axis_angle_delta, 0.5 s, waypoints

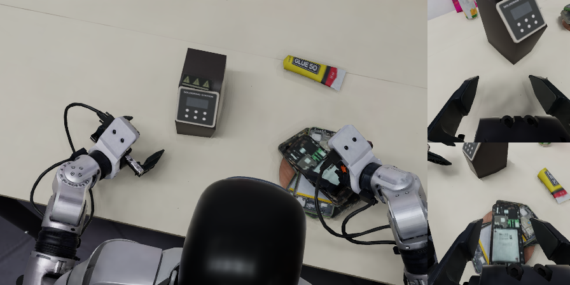R 285 -96 85, 39 66 -63, 85 -52 -2, 75. L 268 224 44, 76 -43 -48, -54 -83 -12, 83. Camera -68 12 955, 36 9 -93, 23 -97 0

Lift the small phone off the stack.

right position: 0.5 0.2 -3.8; rotation: -0.93 0.31 -0.22 7.0; gripper: 7.5
